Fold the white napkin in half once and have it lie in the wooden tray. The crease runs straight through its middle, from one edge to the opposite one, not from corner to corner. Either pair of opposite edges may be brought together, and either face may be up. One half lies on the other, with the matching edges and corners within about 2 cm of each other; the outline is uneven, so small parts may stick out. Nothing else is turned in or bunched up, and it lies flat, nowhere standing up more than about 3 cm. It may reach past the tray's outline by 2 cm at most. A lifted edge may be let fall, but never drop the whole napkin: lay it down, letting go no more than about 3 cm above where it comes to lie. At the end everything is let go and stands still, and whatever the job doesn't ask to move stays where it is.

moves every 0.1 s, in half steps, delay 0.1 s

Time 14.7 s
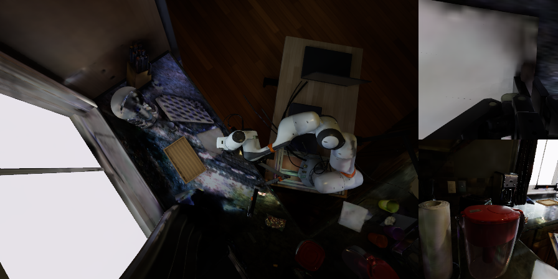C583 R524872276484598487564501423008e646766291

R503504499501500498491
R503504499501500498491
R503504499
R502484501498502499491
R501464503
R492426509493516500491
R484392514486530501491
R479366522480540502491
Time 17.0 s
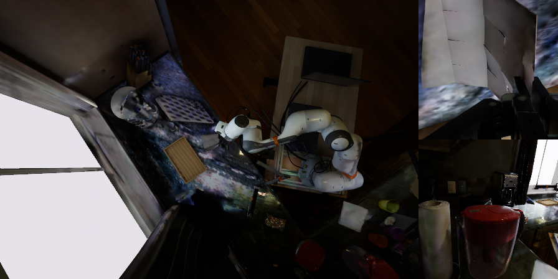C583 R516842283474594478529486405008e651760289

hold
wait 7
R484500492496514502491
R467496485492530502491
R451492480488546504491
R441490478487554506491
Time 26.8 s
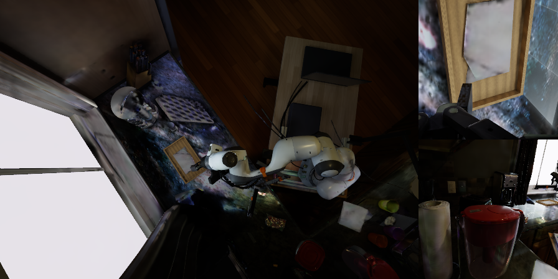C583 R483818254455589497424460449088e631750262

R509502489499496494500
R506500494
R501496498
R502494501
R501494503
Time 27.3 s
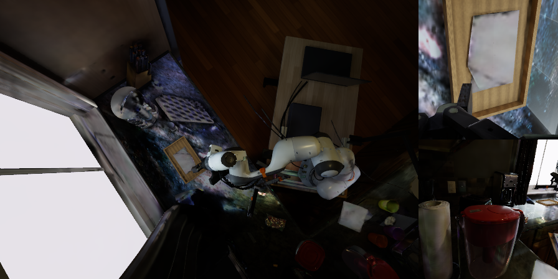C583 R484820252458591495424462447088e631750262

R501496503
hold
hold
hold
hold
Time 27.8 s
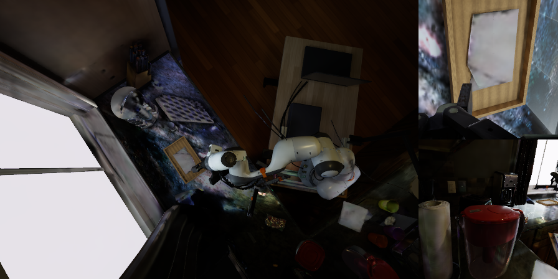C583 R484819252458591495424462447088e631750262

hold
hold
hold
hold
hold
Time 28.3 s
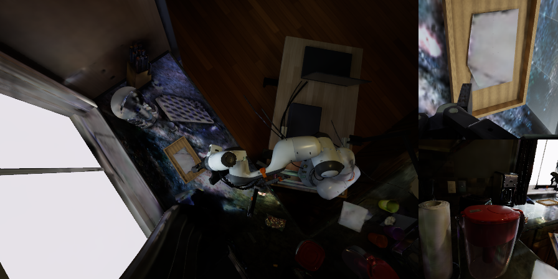C583 R484819252458591495424462447088e631750262

hold
hold
hold
hold
hold
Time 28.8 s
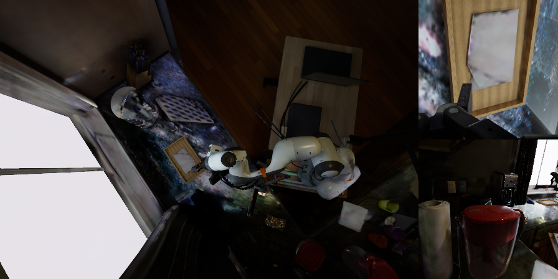C583 R484819252458591495424462447088e631750262

done
